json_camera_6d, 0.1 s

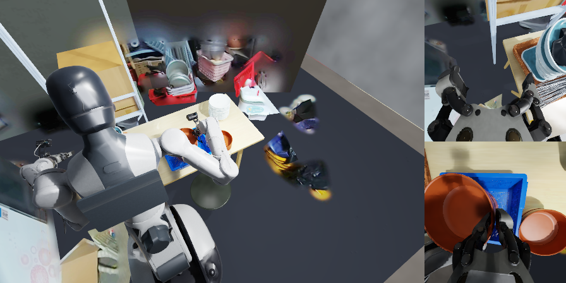R -115 -58 1367, -41 15 90, 83 -36 43, 9. L -910 74 1211, -18 -29 94, 97 -19 13, 121. Camera 1254, 0 -60 -80
{"right": {"position": [-0.115, -0.058, 1.367], "rotation": [-0.391, -0.920, -0.023, 0.826, -0.362, 0.432], "gripper": 0.009}, "left": {"position": [-0.910, 0.074, 1.211], "rotation": [-0.137, -0.938, -0.319, 0.975, -0.185, 0.127], "gripper": 0.121}}

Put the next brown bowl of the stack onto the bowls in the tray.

{"right": {"position": [-0.121, -0.050, 1.376], "rotation": [-0.391, -0.920, -0.026, 0.824, -0.362, 0.436], "gripper": 0.000}, "left": {"position": [-0.910, 0.074, 1.211], "rotation": [-0.137, -0.938, -0.319, 0.975, -0.185, 0.127], "gripper": 0.121}}
